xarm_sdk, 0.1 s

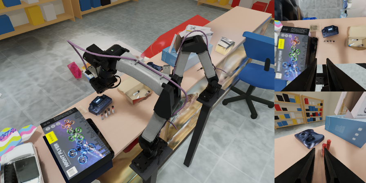R 336 -230 47, 74 -66 -14, -67 -74 1, 21. L 273 352 294, 44 -1 -90, -2 -100 0, 23. Camera -289 714 857, 51 -55 -66, -73 -68 0
right.set_servo_cartesian([335.9, -230.1, 47.3, 175.7, -82.0, -37.6])
right.set_gripper_position(200)
left.set_servo_cartesian([273.0, 352.1, 293.7, -180.0, -26.0, -1.4])
left.set_gripper_position(219)

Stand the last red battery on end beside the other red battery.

right.set_servo_cartesian([316.6, -224.6, 92.8, 169.0, -81.5, -28.7])
right.set_gripper_position(336)
left.set_servo_cartesian([273.0, 352.1, 293.8, -180.0, -26.1, -1.4])
left.set_gripper_position(214)
